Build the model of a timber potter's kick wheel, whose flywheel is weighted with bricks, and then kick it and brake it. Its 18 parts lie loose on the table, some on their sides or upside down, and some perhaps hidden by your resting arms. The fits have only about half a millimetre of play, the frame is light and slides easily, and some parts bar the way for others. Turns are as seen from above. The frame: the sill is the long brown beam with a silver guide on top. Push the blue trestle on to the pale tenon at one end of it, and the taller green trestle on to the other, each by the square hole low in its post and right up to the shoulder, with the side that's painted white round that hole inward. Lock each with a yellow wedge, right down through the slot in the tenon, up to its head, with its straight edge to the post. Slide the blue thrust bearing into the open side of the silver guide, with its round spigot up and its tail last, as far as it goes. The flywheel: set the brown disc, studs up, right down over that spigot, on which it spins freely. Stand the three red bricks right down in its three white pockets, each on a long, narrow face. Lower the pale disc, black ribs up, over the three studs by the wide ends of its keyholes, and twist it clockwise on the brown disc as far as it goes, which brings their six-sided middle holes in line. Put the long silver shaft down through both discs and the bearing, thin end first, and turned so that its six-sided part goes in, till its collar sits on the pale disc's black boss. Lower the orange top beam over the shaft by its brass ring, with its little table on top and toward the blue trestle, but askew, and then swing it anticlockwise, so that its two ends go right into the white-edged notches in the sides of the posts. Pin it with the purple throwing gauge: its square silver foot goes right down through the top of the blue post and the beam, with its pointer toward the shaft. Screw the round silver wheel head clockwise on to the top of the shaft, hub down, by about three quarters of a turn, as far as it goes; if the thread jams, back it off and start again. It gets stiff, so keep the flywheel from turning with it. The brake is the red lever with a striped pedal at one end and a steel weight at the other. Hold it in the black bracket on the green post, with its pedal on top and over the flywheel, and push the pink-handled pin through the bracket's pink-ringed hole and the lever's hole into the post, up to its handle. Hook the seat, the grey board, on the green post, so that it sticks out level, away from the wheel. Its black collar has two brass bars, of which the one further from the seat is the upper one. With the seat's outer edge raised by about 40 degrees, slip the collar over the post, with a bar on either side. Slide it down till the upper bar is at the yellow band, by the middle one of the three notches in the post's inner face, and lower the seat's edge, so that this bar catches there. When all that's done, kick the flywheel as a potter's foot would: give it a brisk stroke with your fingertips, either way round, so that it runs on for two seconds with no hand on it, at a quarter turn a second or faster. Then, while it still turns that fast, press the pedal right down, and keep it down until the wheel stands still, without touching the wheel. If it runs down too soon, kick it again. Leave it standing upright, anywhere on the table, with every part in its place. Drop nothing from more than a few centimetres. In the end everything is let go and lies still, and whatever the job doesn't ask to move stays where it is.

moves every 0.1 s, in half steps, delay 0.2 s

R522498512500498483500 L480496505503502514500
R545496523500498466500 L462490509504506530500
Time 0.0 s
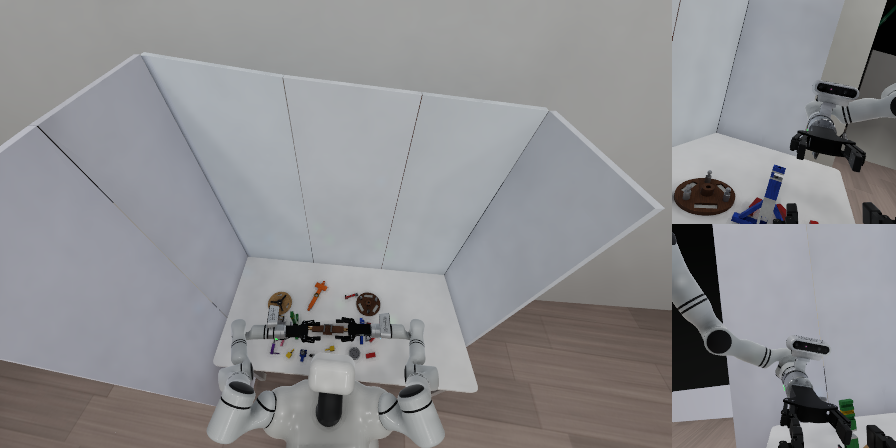C551 R492783335400501505505510599062e564756287 L474790336599515505509472404062e409753288

R558496530503500460500 L452488511507508535500
R558500528502498462500 L450490509507508535500
R556498529502498462500 L449490511507508535500
R555494530503498460500 L449490511505508537500
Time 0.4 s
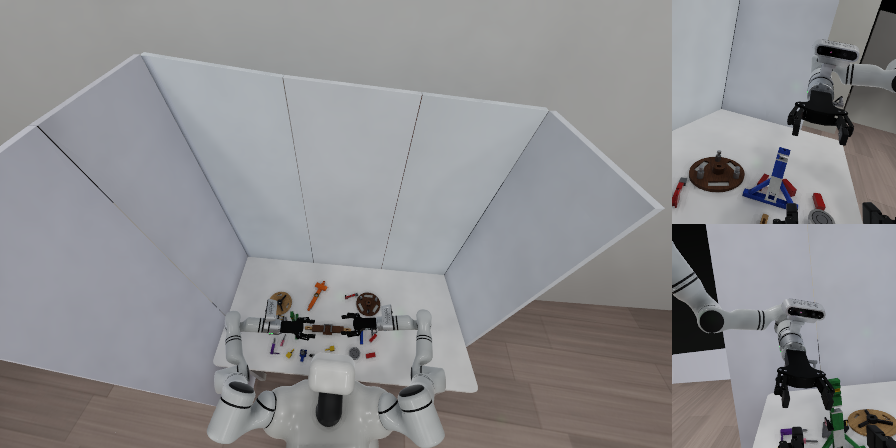C551 R501782340403526503506509599062e569753287 L466788338593536501510477403062e405751288

R556496529505496459500 L450488512505508537500
R558496530502496459500 L449488513507508535500
R558496530502496459500 L449492513507508535500
R556498532503496460500 L448494512507508535500e464462521
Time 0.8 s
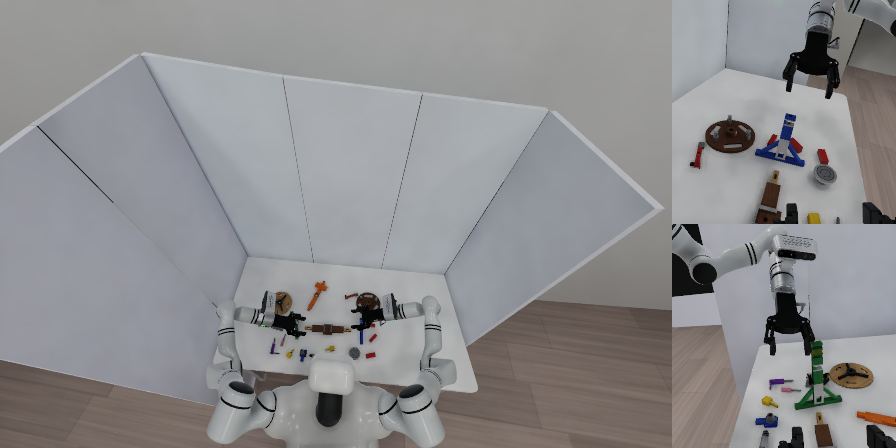C551 R512782346414552501506507600062e576745293 L456786340581559498510482402062e400746291

R556500529503496460500 L449494513507508535500e464458521
R556500529503498460500 L447492515507508535500
R556500532503498460500 L450494515505508537500
R556502532501496460500 L449498513505508537500
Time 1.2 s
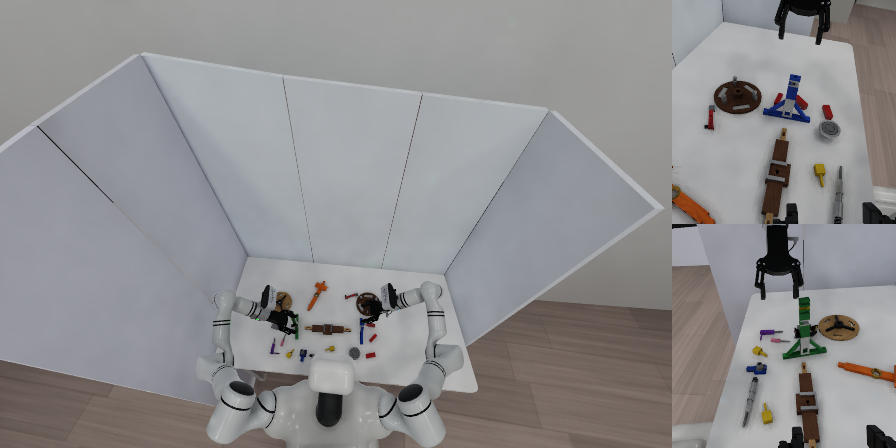C551 R522782351430571501506505600062e579737300 L447785342566575496509487401062e394740296

R556504532501496460500 L449500513507508535500
R555504530503498460500 L449500513507506535500e480458520
R556504529502498462500 L450500515507506535500e480456520
R556506529502496462500 L449500516507508535500
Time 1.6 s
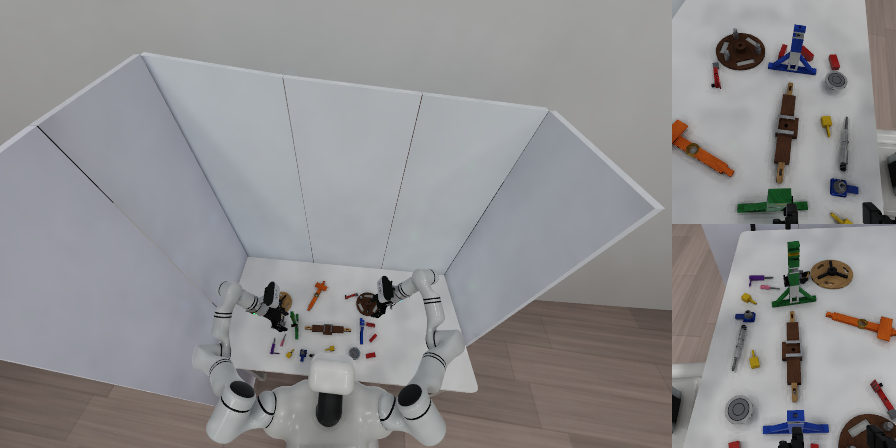C551 R533783357453588500504503600062e579727308 L436785344543590496506492400062e392733301

R551506529502498465500 L453502515505508534500
R541504525502498470500 L462500512504506527500
R534502520500498475500 L469500511504504521500e493472510
R518500513500500486500 L482500507503502511500e487476504
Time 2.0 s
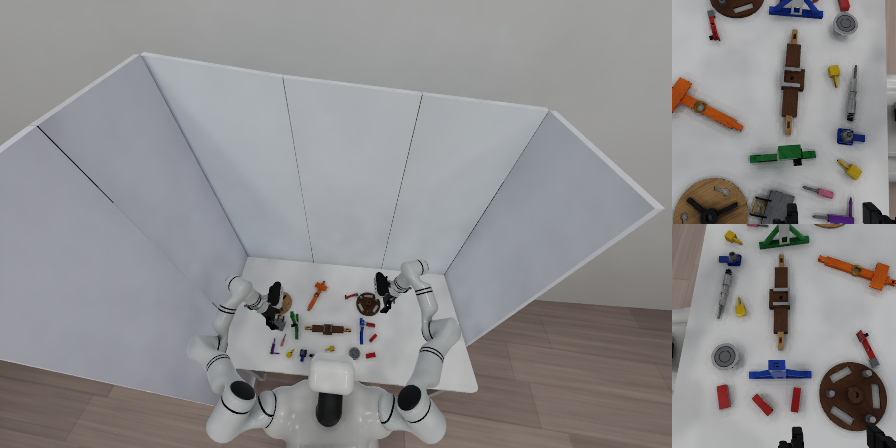C551 R545785363480598500503501600062e575720314 L426786347519598497501497400062e390726305

R514500511502500490500 L486498505503502509500
R518504510500498489500 L484498504503502511500
R517502509500498489500 L486498505503502511500
R511502509502500490500 L486500505501502510500
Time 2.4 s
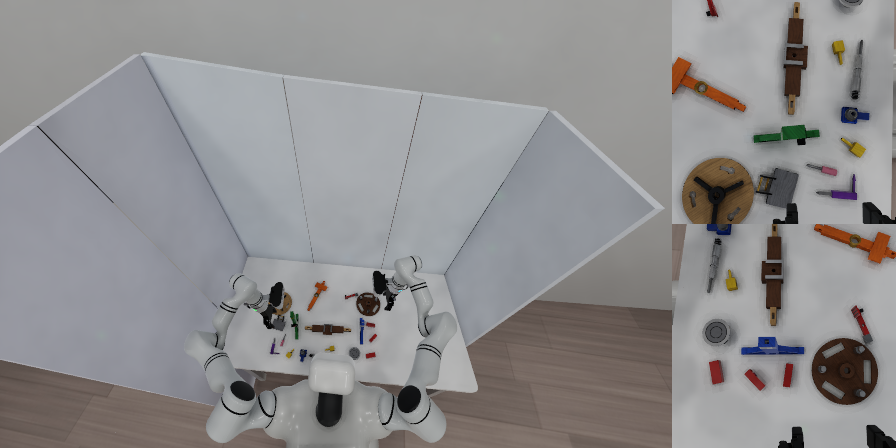C551 R550786365490599500503501600062e572717316 L422786347510600499500499400062e390723306

R511502509502500490500 L487500504501502510500e494480506
R511502506500498492500 L487500504501502510500e493476504
R511502506500498492500 L489498506503502509500
R508502506500500492500 L491498506503502506500
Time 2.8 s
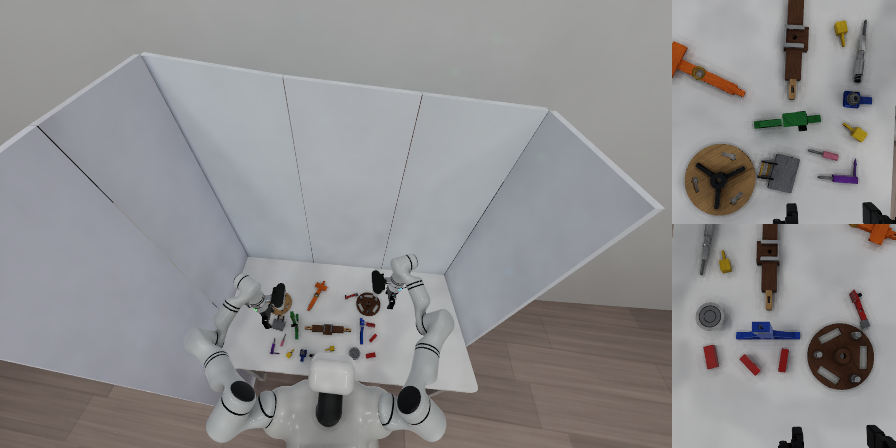C551 R552786367497600500502500600062e570716318 L419787348502600499499499400062e390721307

R503502503 L496498504
R500500503
hold
hold
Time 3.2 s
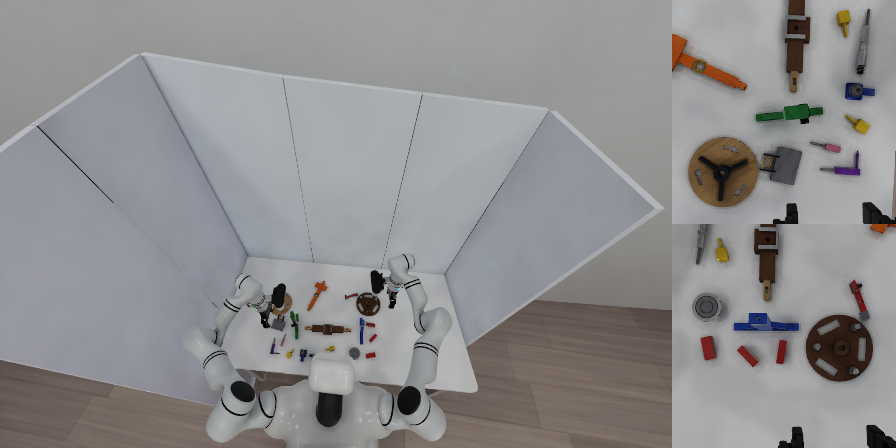C551 R553786367500600500502500600062e569715318 L418787348500600500499500400062e389719308

hold
hold
R480504486501500510475 L528498509500500500481
R462508470500502520475 L558498519500500500481
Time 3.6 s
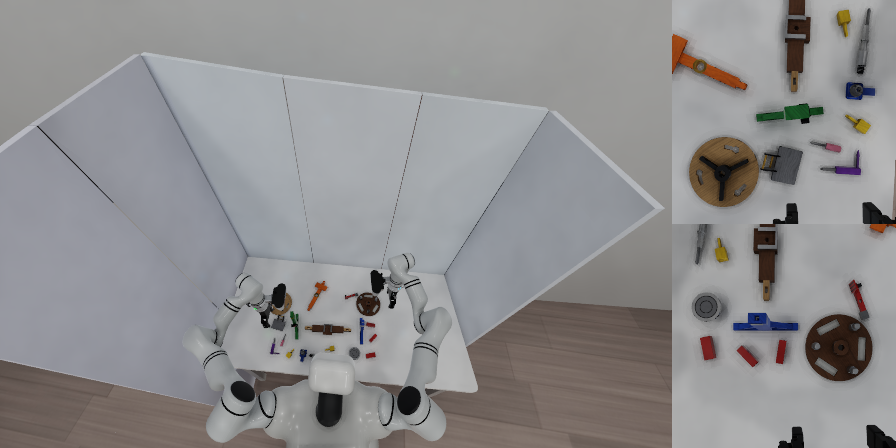C551 R553786367500600500502500600062e570716318 L418786348500600500498500400062e391719309

R467512463498502518484 L565500518499500499488
R468522464498502516500 L564510511
R459530461498502516500 L566520508
R464530463498502513500 L564520505
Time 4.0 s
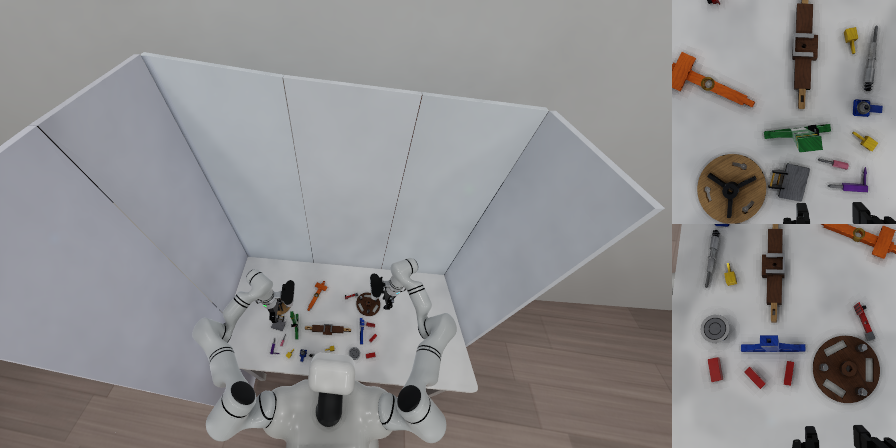C551 R546788362488599501503499600038e573721314 L429787352500600500499500400044e397719314

R464534466498500513500 L562526504500502500500
R462540467500502514500 L564532502
R466538468500502511500 L559530501499504499500e537508512
R469542471500502511500 L557534501
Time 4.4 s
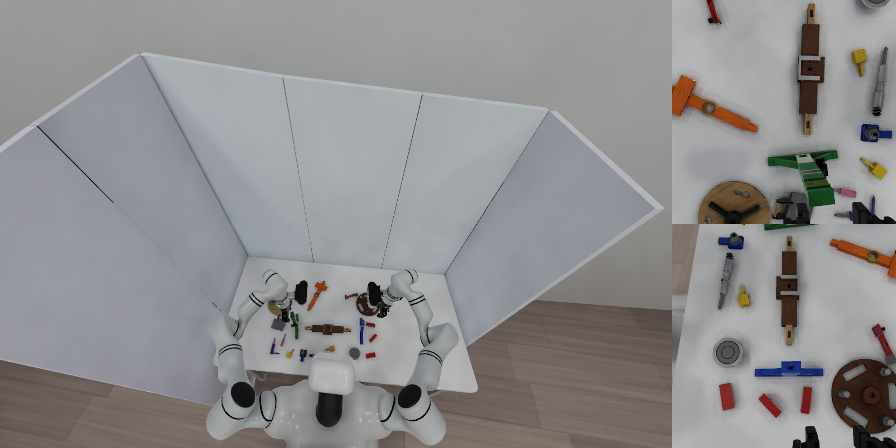C551 R538795355479598501503499600038e575730309 L442792353499600500498500400044e406722317

R468550473498502513500 L559540498
R472548474498502513500 L555538496
R476548481500500511500 L552542496499502499500
R479556487500500508500 L552548496
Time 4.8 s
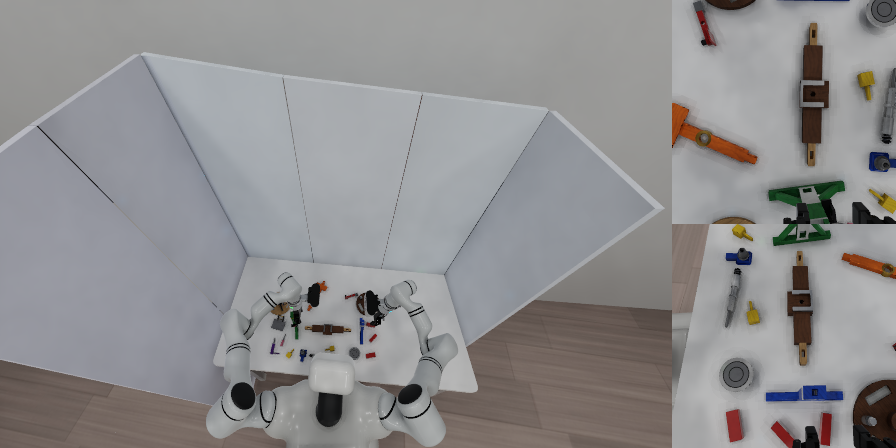C551 R531804350471596502504500600038e575738303 L453799354500600500496500400044e414724319

R482552487498502507500 L550544494
R489528491 L544550494500502500500
R499508496 L538554493
L534552489
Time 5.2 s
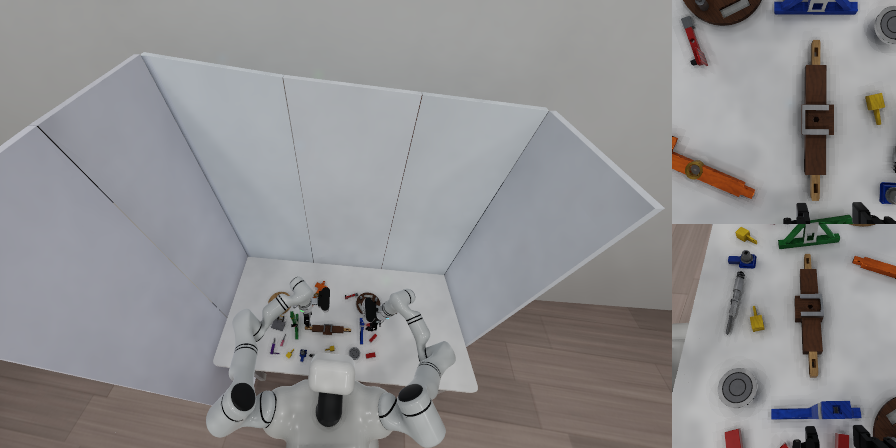C551 R528812348466594502504500600038e574743298 L462808354500600501495501400044e422728319

L521530493
L513526493
L509530497
L509532494
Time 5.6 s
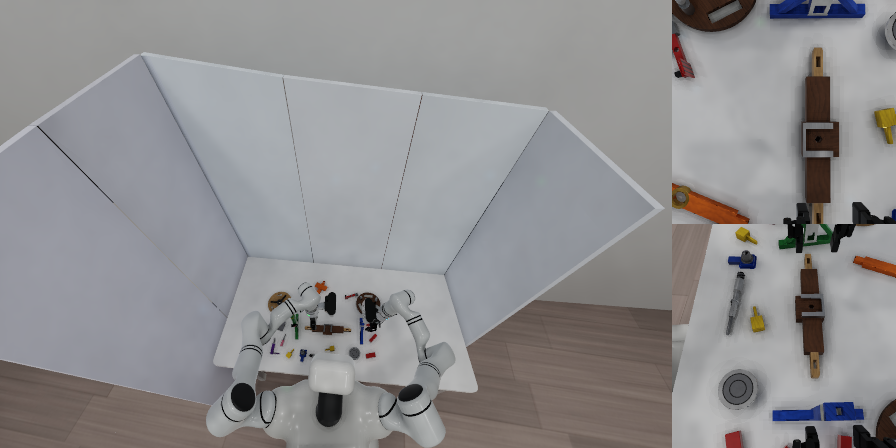C551 R528812348466594502504500600038e574743298 L466816353500600501495501400044e427731318

L506526494499502499500
L506520494
L503518494
L503516494
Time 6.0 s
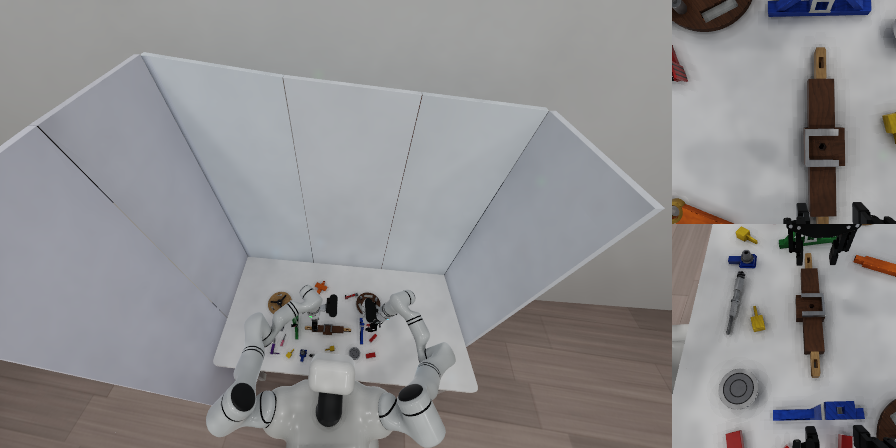C551 R528813348466594502504500600038e574743298 L468821353500600500494501400044e429732317

L503516494
L503516494
L501514496
L501508496
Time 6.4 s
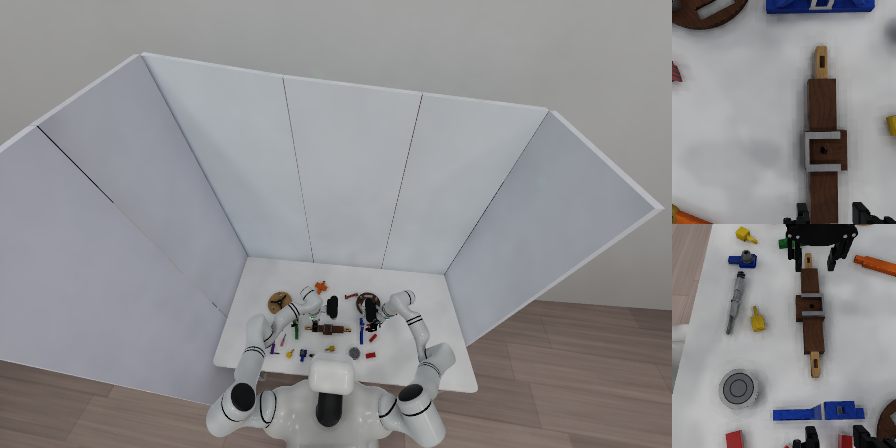C551 R528813348466594502505500600038e574743298 L468824352500600501494501400044e429733316

L500504497
L501502496
L501502496
L500502497
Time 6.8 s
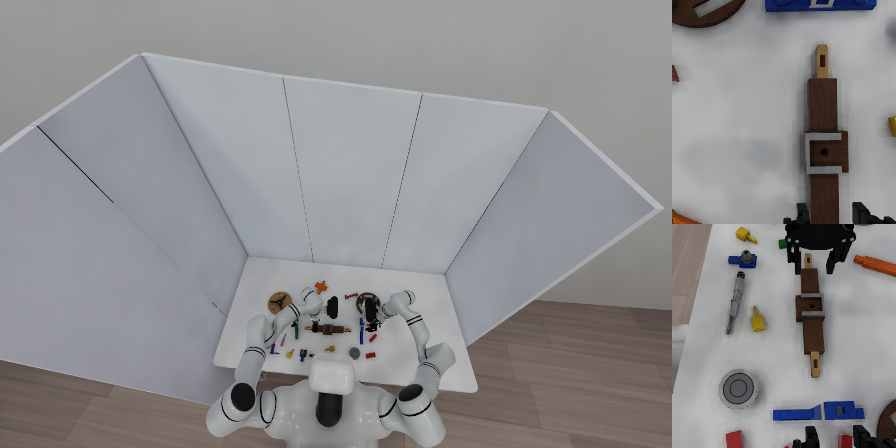C551 R528813348466594502505500600038e574743298 L468825352500600500494500400044e430734316

L500502497
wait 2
R494516500 L499518499
R490530501 L499532499
R487532498 L497534497
R490524498 L499526499
R493514498 L499514499
R496512499 L500512500
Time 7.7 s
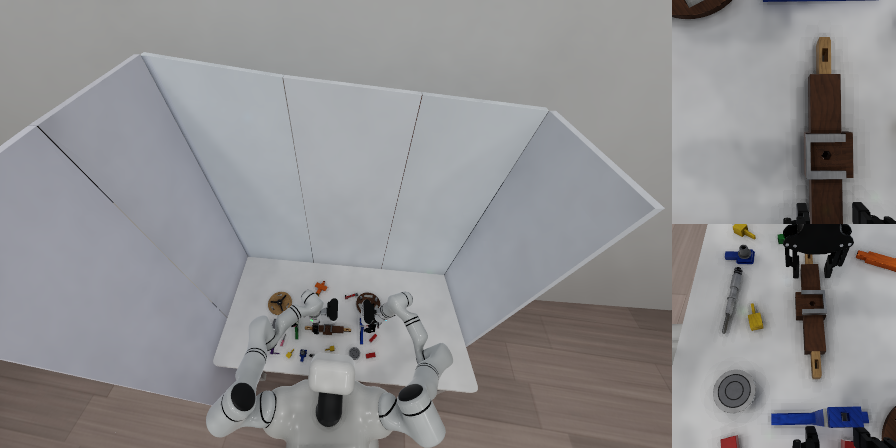C551 R526817348466594502504500600038e573745298 L468830352500600500494500400044e431735315

R494514500 L500514500
R494516500 L500514500
R494514500 L500514500e506492506
R494514500 L499514501e506492506
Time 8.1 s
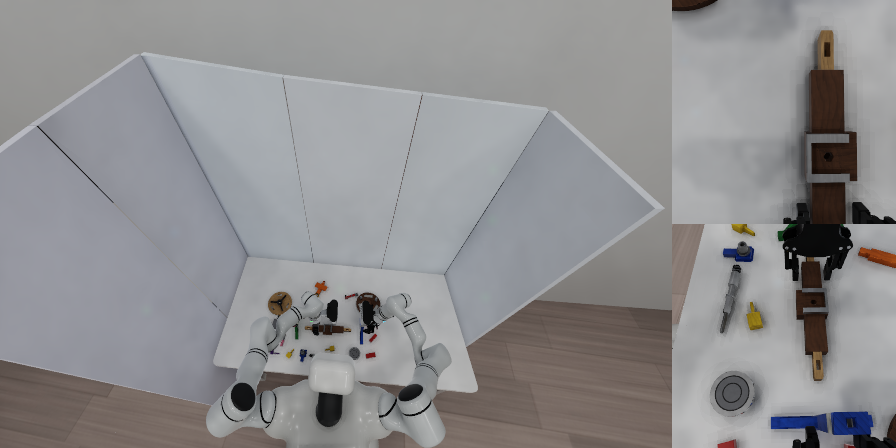C551 R525820348466594502505500600038e572745297 L468833351500600500494500400044e432736314

R496512499 L500508506
R496508499499500499490 L499504504501500501491
R497504500499500499490 L501502501501500501491
R497502500500500500466 L501500501500500500460
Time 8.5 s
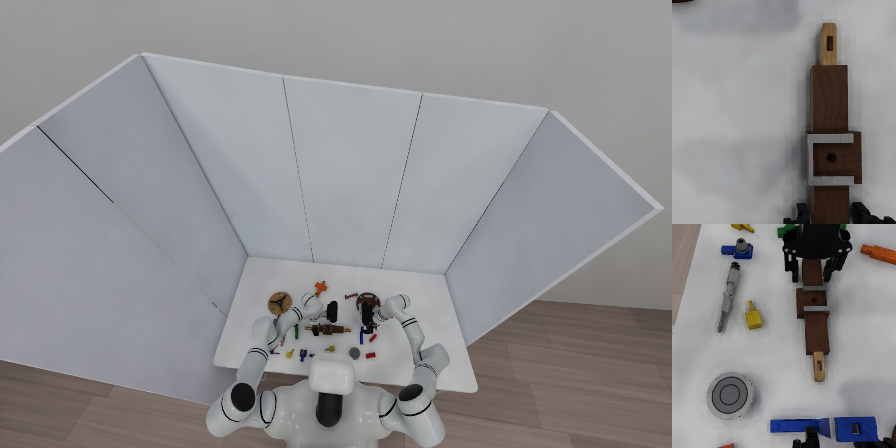C551 R525822348466594501505500600034e571746297 L467836351500600500494500400041e433735315

R497500500500500500471 L501498501500500500464
R497500500500500500477 L501498501500500500472
R497500500500500500477 L501500501500500500471
R499500499500500500477 L500500500500500500471
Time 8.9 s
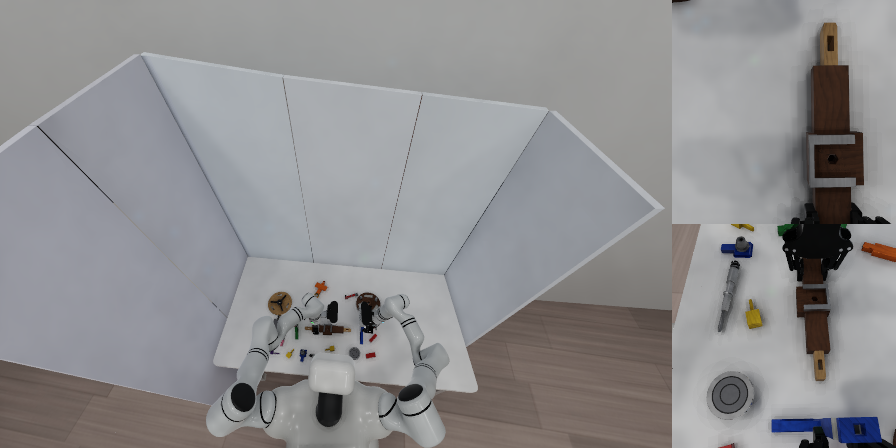C551 R525822348466594501505500600024e570746297 L468836352500600500494500400030e434735315

hold
hold
hold
hold
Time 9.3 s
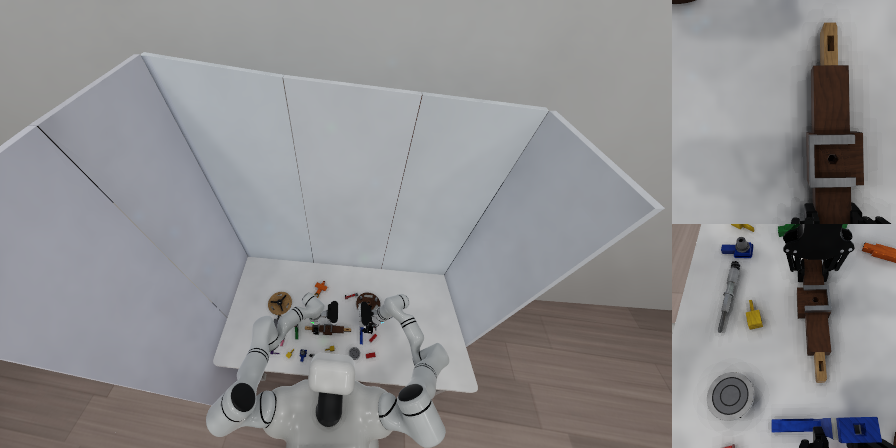C551 R524822348466594501505500600024e570746297 L468836352500600500494500400030e433735315

R494474500 L499474501
R489448500 L499450501
R469464505501496501490 L477460500500498500490
R458492505 L460484494500496500490
R453502501 L456494492501494501490
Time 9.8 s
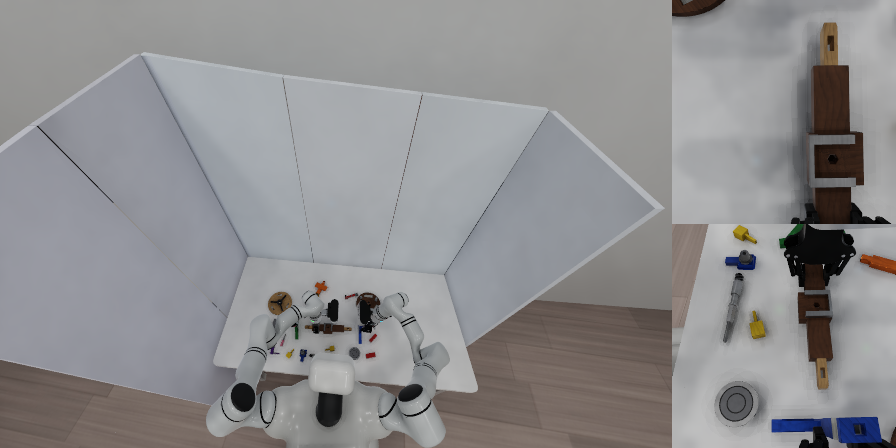C551 R521816348466594501504500600024e570745299 L467829351500600500494500400030e429734316

R460500502 L466494494
R480500503 L482496498
R487508501 L494504500499498501490
R489514503500498500490 L506510500
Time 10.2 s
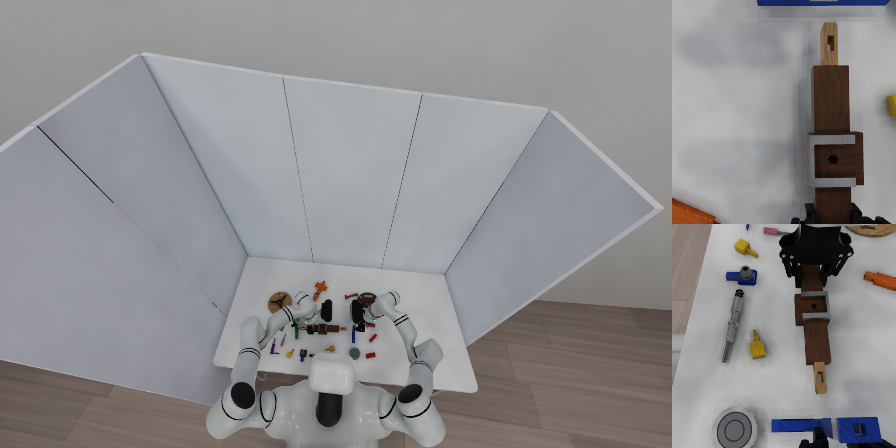C551 R514817348466594501503500600024e566746301 L461828350500600500497500400030e423735315

R486514500 L510510499
R489510503 L510508499
R490510501 L506506500
R490510501 L507506502500500500490
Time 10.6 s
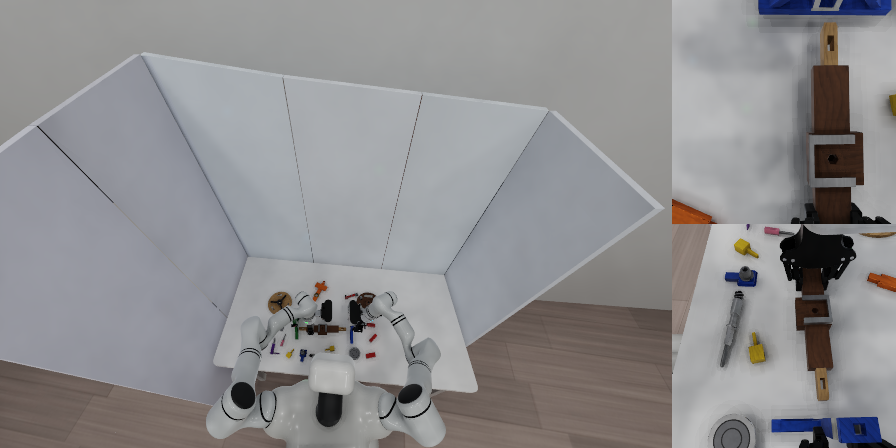C551 R512819348466594500503501600024e564746301 L462830349499600500498499400030e424735315

R490510501 L507506502
R493508501 L506506500
R496504501 L504504499
L503500500e496494504
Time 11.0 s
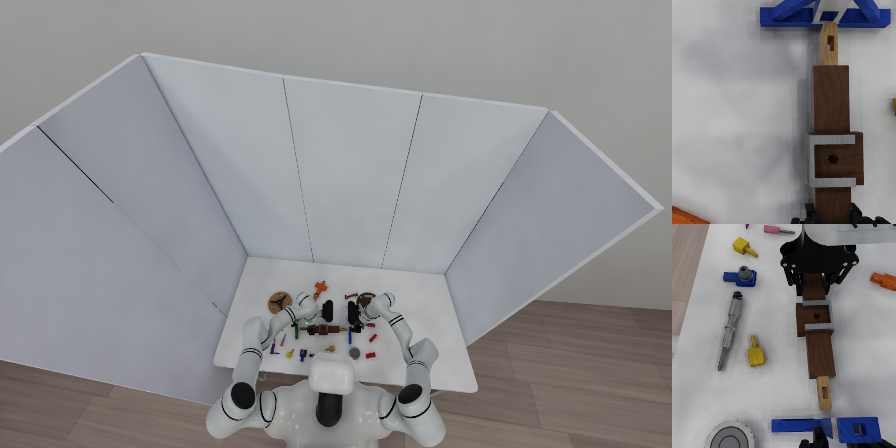C551 R510821348466594500503500600024e563747301 L463831349500600499498499400030e425735315

Le496492504
L500498506
L499500504
hold
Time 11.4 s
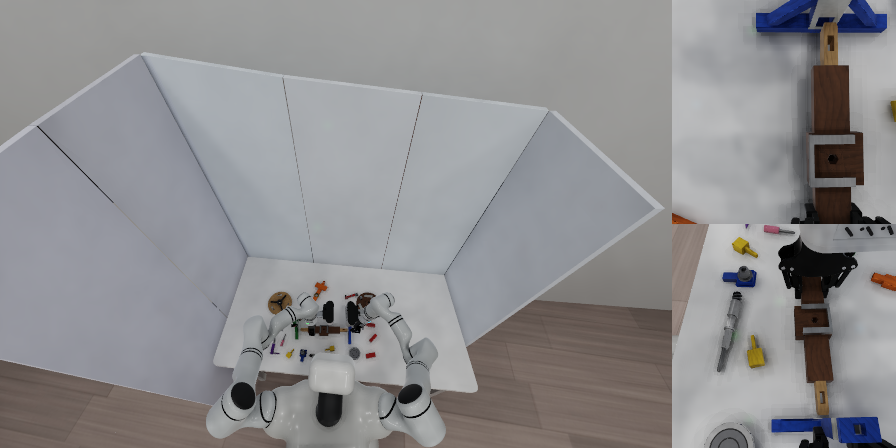C551 R510822348466594500503500600024e563747301 L463831349499600499498499400030e426735315

hold
hold
hold
hold
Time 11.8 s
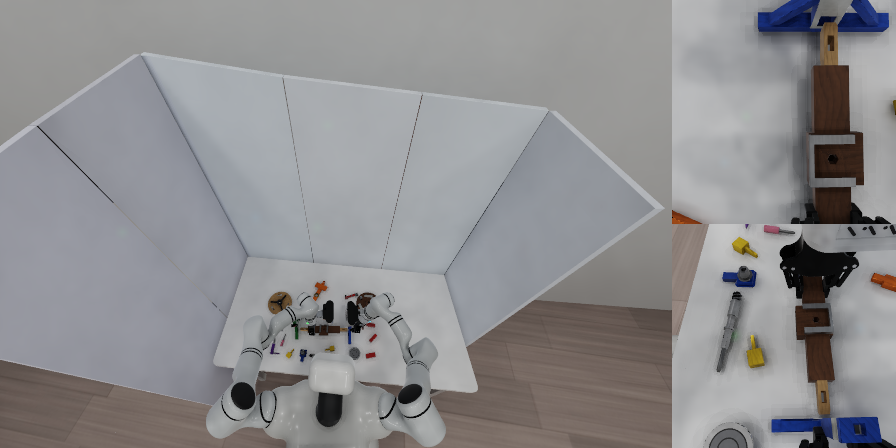C551 R510821348466594501503500600024e563747301 L463831349499600499498499400030e426735315

hold
L503498503
L506498506500502500490
L507500504
L511502500
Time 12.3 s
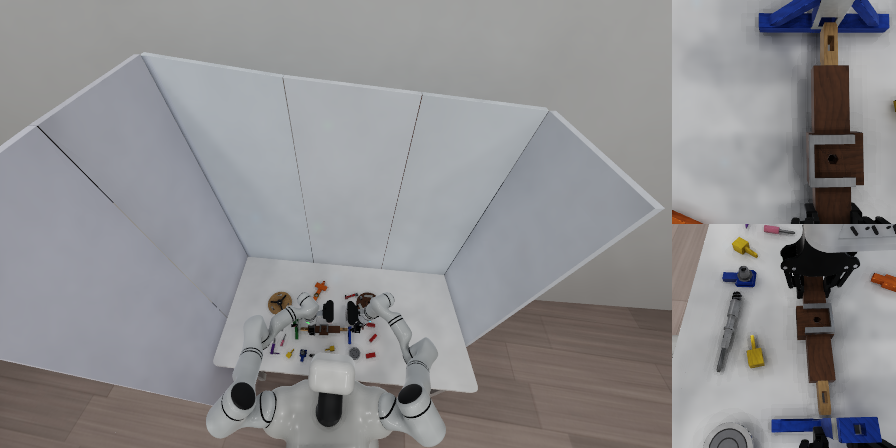C551 R510821348466594501503500600024e563747301 L463831350499600500497500400030e426734315

L513502496
L514500497
L509500497
L506500497
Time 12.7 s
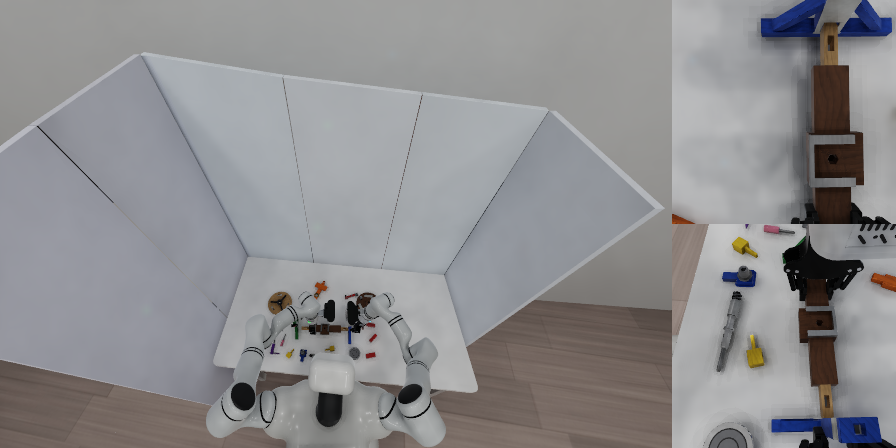C551 R510822348466594501503500600024e563747301 L464831350499600500497500400030e428734316

hold
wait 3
L514502497
L524500499
L523500500
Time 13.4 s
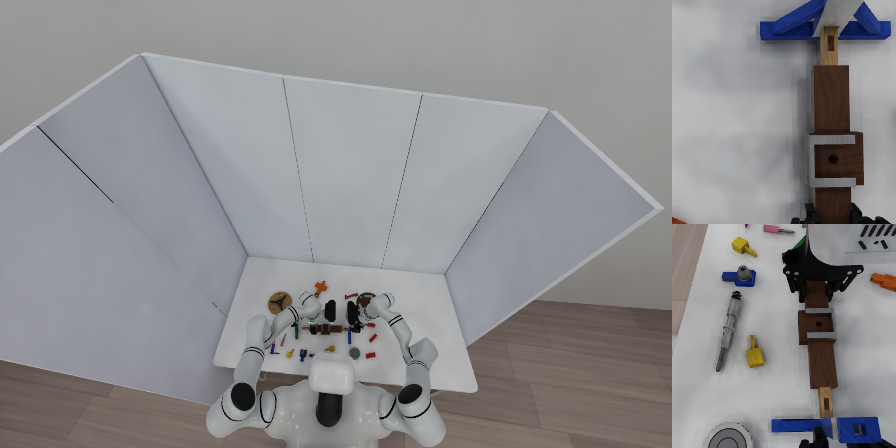C551 R510822348466594501503500600024e563747301 L466831350499600500497500400030e429734316

L518500499
L516500499
L516500499
L516500499
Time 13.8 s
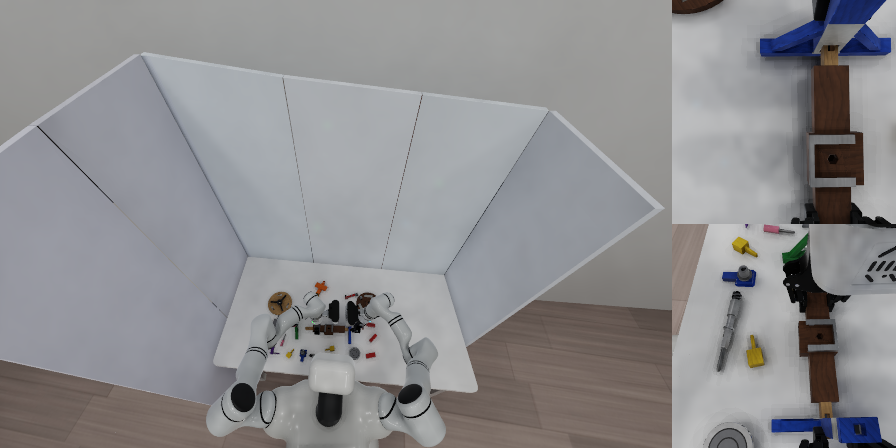C551 R510822348466594501503500600024e563747301 L470831350499600500497500400030e433734316

L513500499
L511500500
L511500500e513486507
L507500499e510488507
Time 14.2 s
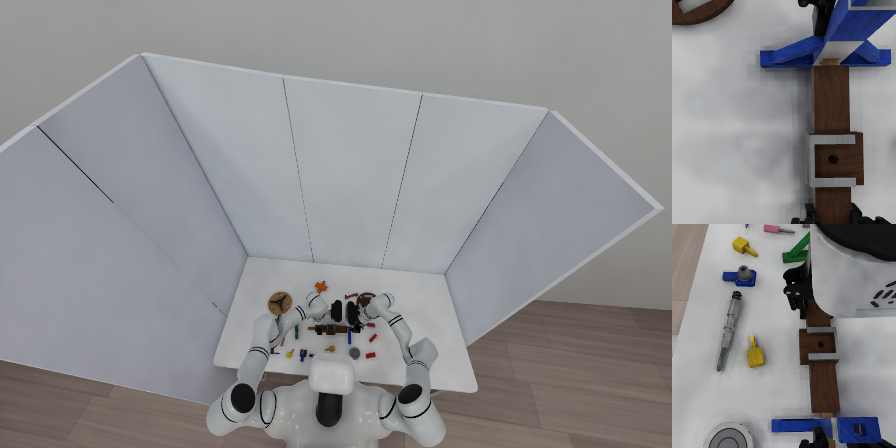C551 R510822348466594501503500600024e563747301 L472831350499600500497500400030e435733316

hold
hold
hold
hold
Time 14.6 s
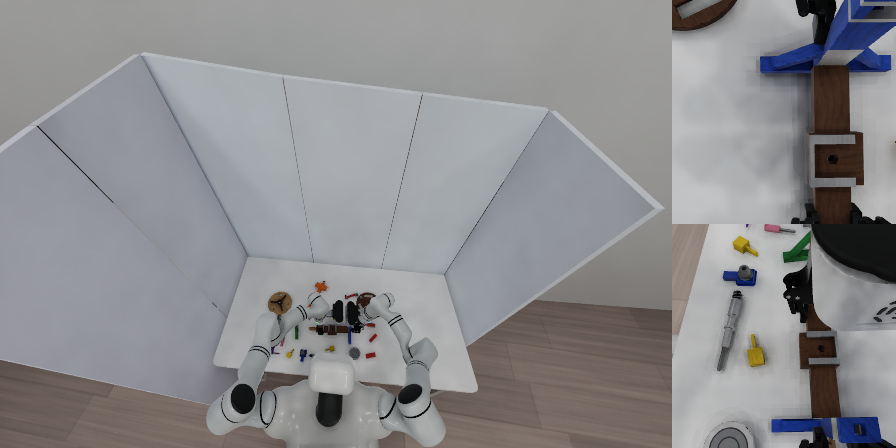C551 R510822348466594500502500600024e563747301 L473831350499600500497500400030e436732317

R501500501500498503490 L500500500500500500514
R503500500500500506490 L500500500500500500509
R503500500500502508490 L503480500500500500507
R507502499500500508490 L500460503
R507502499 L497452503
R507502499 L496452504
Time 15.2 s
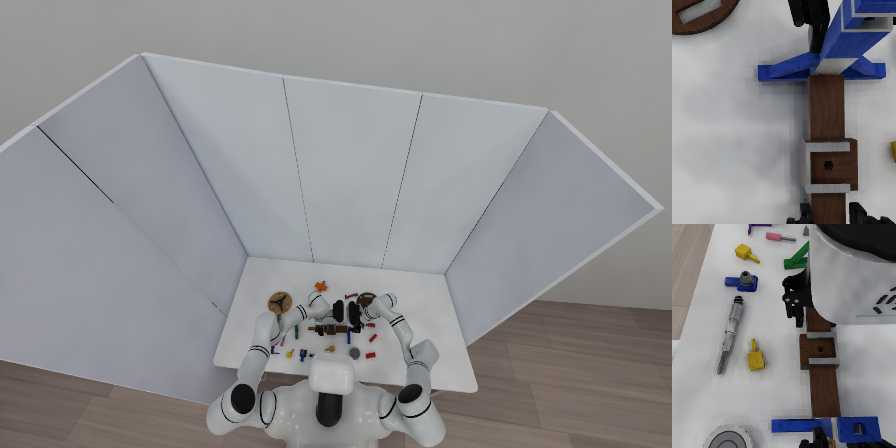C551 R510821348461592501501500600024e563747300 L474827349500600499497499400038e434730318

R504502499 L483446497500498497500
R504502499 L468440490502496493500
L458448488502496493500
L455450494502496493500
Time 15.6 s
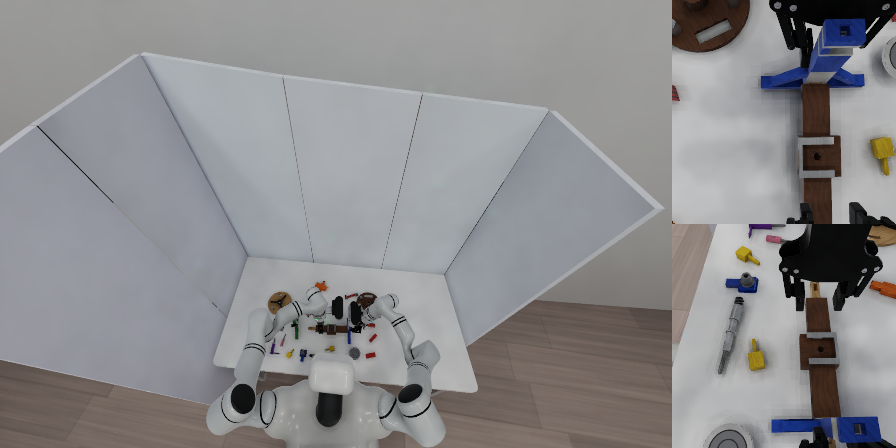C551 R510822348460592501502500600024e564747300 L473817348502600500497500400038e428727320

L453446498502496493500
L452448502500496494500
L450450506500496494500
L450450509502496493500
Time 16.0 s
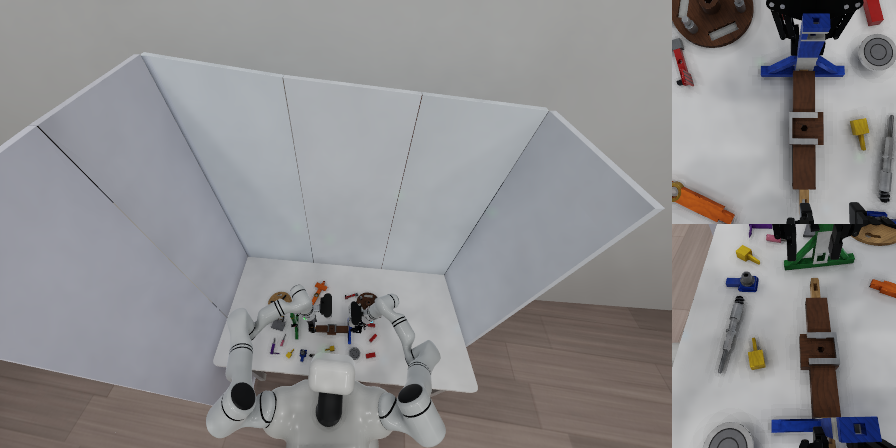C551 R510822348460592500502500600024e564747299 L465806346508600500499500400038e414725319

L450454509502496493500
L448456512500496494500
L445454515502496493500
L449458516502496493500
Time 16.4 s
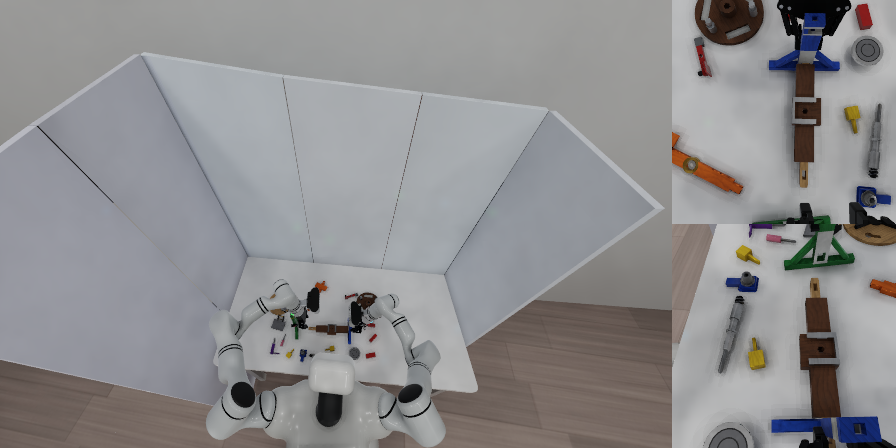C551 R510822348460592500502500600024e564747299 L456796348514599501501501400038e403720317

L442466518500494492500
L436470520500494489500
L436476520499492490500
L447512518499492487500
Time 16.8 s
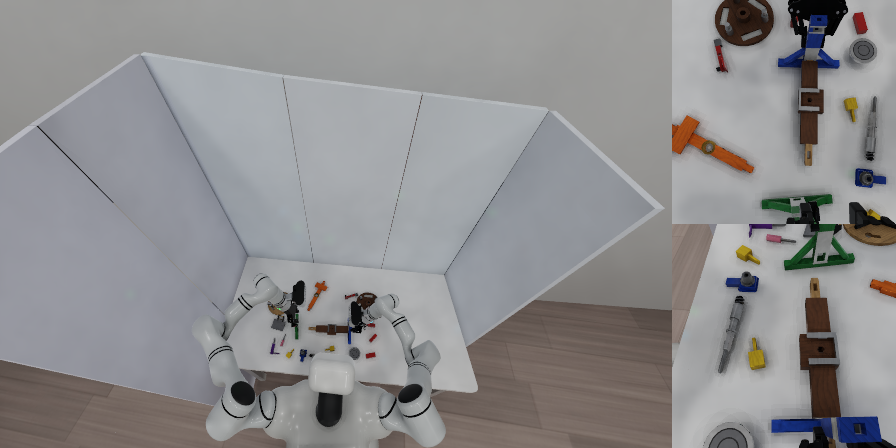C551 R510822348460592500502500600024e564747299 L444787351522598502503501400038e393717312

L457542514500492486500
L462548507499492487500
L483542503499496493500
L499536499499496496500
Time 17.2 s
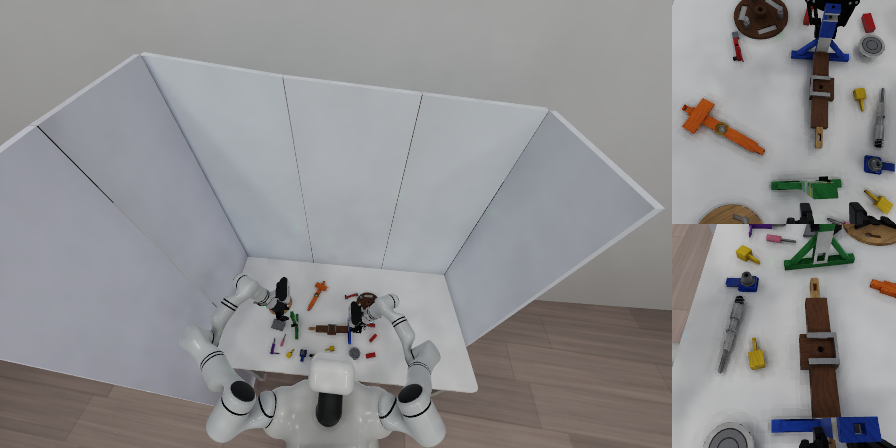C551 R510822348460592500502500600024e564747299 L435791355531595503507501400038e387718306

L504532499
L499528499
L500522497
L501518499499498499500
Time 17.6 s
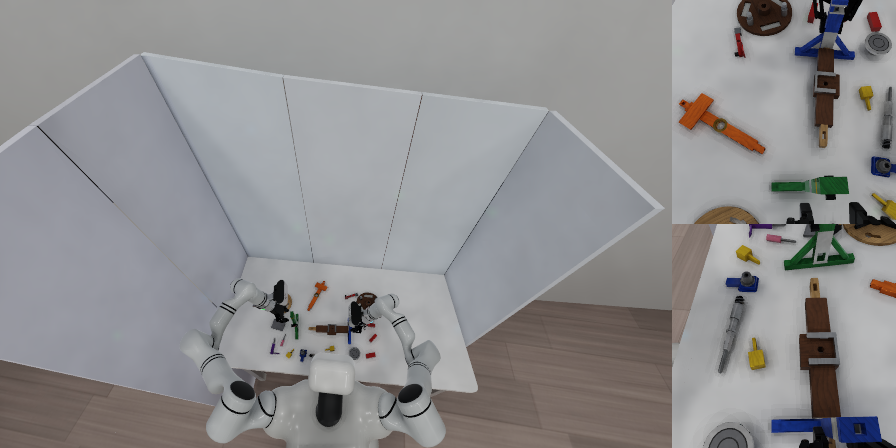C551 R510822348460592500502500600024e564747299 L435797355533594503508500400038e387722304

L499518499
L499518499
L499518499500500500500
L500514500
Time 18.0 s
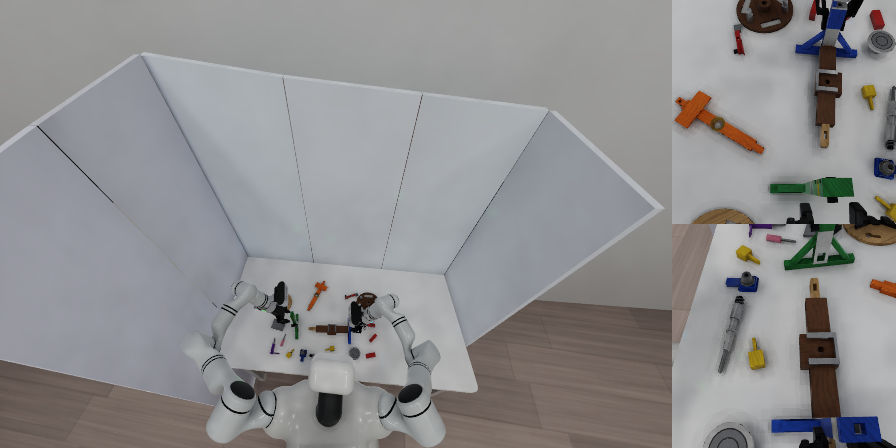C551 R510822348460592500502500600024e564747299 L436800354534594503509500400038e387724303

L499510499
L499506499
L496504499
L497502500
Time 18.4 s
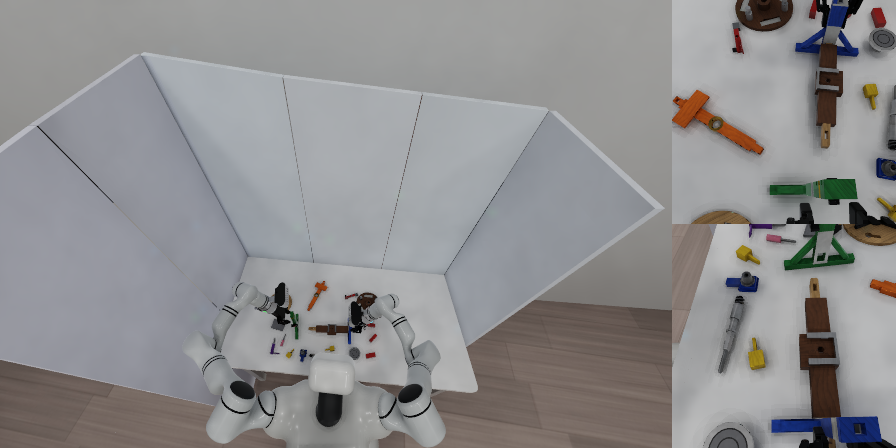C551 R510822348460592500502500600024e564747299 L436802354534594503509500400038e388725303

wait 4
L506516500
L511530500
L513530499
L510524499
L506514500
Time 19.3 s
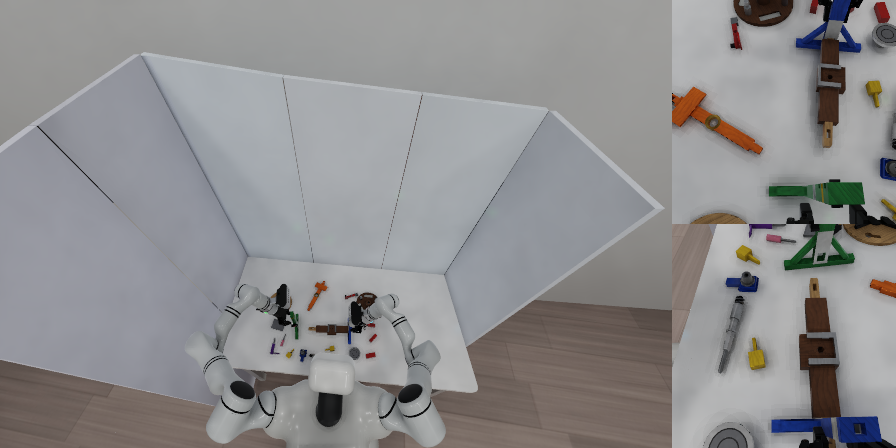C551 R510822348460592500502500600024e564747299 L437807354534594503509500400038e389727303

L504510501
L504512501
L506514500
L506512500
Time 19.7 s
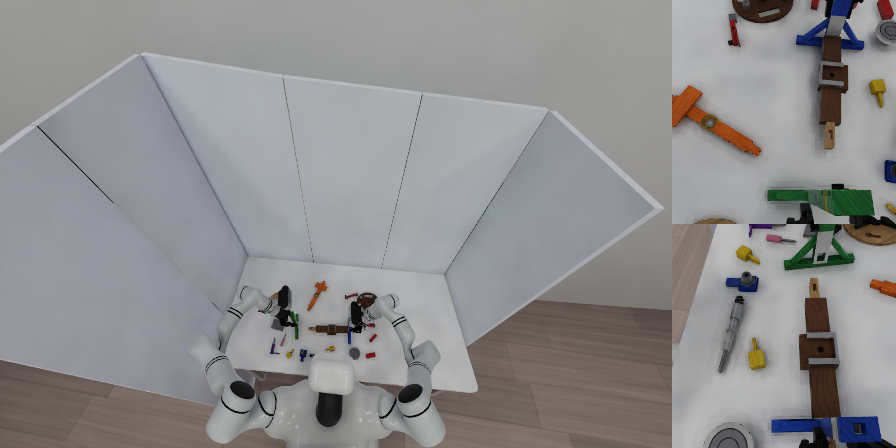C551 R510822348460592500502500600024e564747299 L438810354534594503509500400038e390728303

L506512500
L504510501
L503506500501500499490
L500504500500500500490
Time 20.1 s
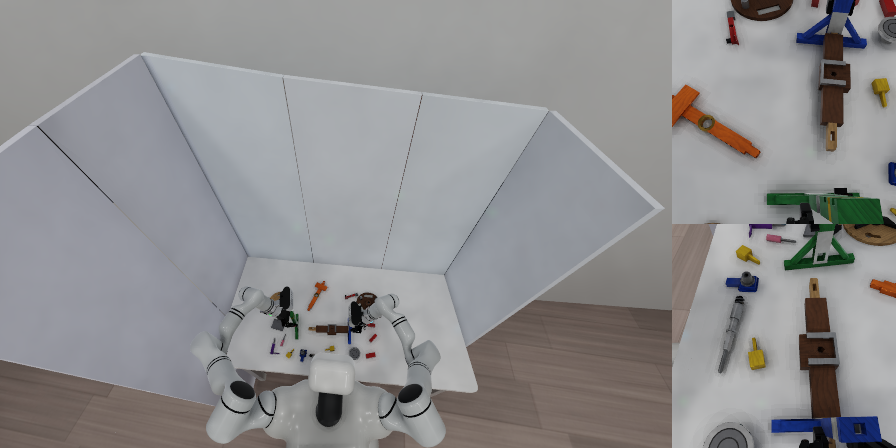C551 R510822348460592500502500600024e564747299 L439812354534594503509500400038e391729303

L499504499500500500466
L500500500500500500471
L500500500500500500484
hold
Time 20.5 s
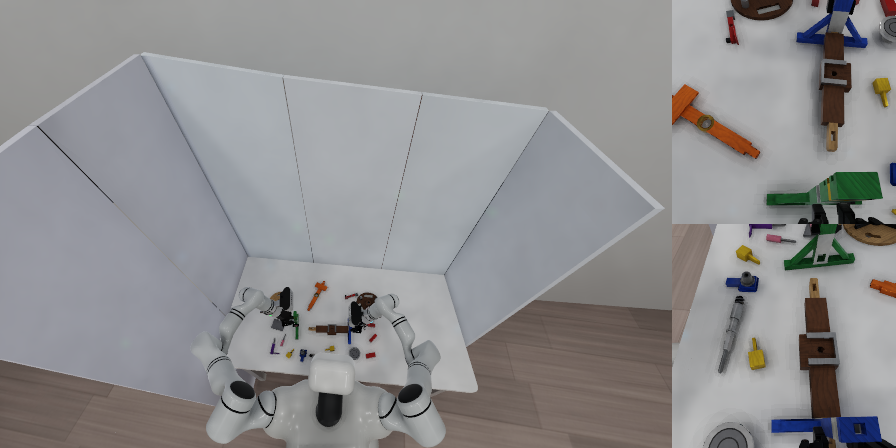C551 R510822348460592500502500600024e564747299 L439812354534594503509500400000e391730303

hold
hold
hold
hold
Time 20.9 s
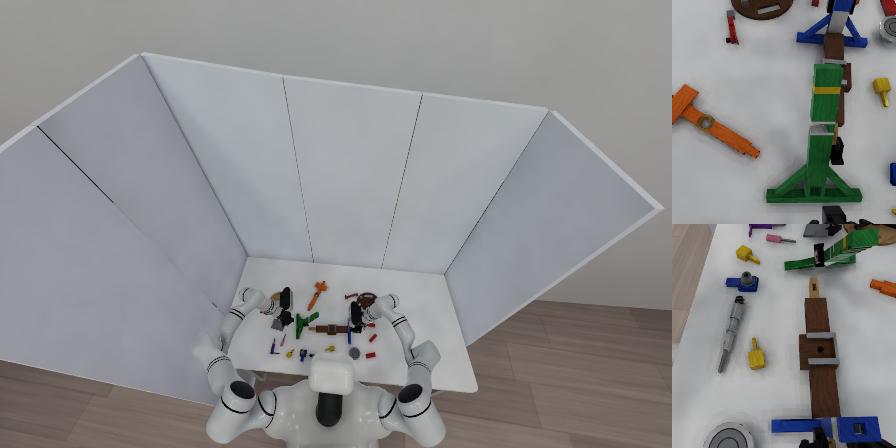C551 R510822348460592500502500600024e564747299 L439812354534594503509500400000e391730303

hold
hold
hold
L500500500500500500537
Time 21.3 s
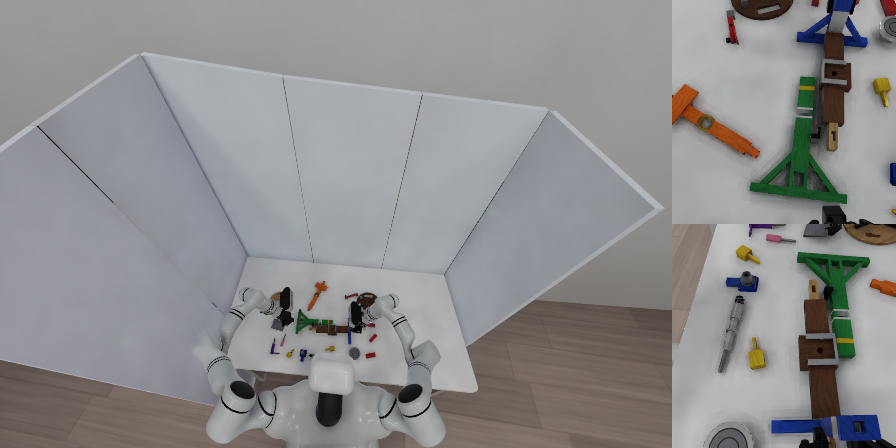C551 R510822348460592500502500600024e564747299 L439812354534594503509500400000e391730303

L500500500500500500537
L500500500500500500529
L500500500500500500509
hold
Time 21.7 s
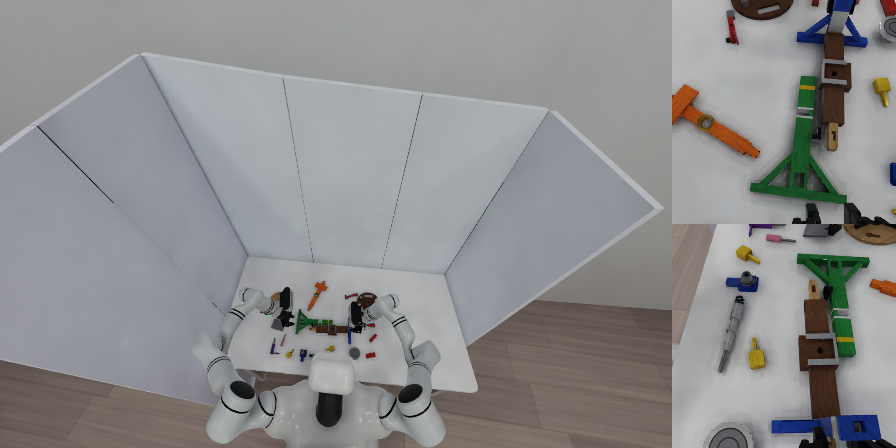C551 R510822348460592500502500600024e564747299 L439812354534594503509500400036e391730303

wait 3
L494480500
L486460500
L480450503
L479450501
